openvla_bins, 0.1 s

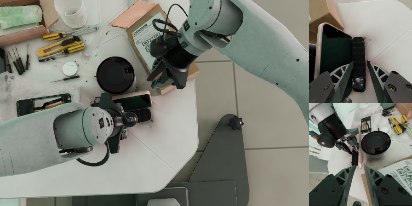R -6 -52 901, -51 50 70, -19 -86 47, 26. L -81 45 980, 28 -3 96, 17 99 -2, 40. Camera 993, 0 -18 -98

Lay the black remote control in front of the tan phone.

128 128 128 128 128 128 81 128 128 128 128 128 128 155
